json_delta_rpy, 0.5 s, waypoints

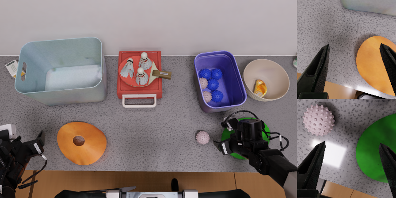R 258 -284 89, 39 14 -91, 35 -94 0, 73. L 244 397 209, 72 19 -67, 26 -96 0, 74. Camera 121 6 873, 36 0 -93, 0 -100 0

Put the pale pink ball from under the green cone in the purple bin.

{"right": {"position": {"x": -12.9, "y": 56.1, "z": -12.2}, "rotation": {"roll": 2.1, "pitch": -5.3, "yaw": 3.0}, "grip": 0.78}, "left": {"rotation": {"roll": 0.1, "pitch": 0.0, "yaw": -0.1}}}
